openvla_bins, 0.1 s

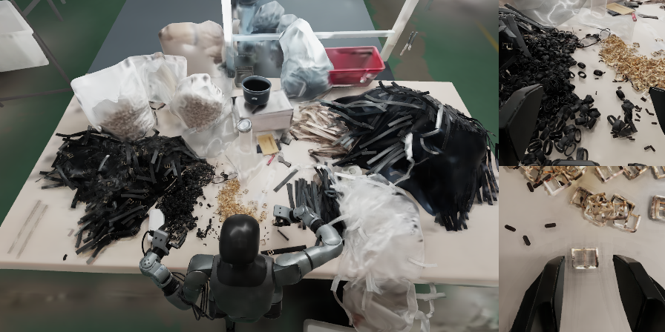R 119 247 1179, -64 31 70, 17 -83 53, 36. L -290 250 1030, 39 -61 69, 91 35 -21, 82. Camera 1159, 1 -53 -85

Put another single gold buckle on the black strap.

127 130 131 128 127 128 115 128 128 128 128 128 128 255
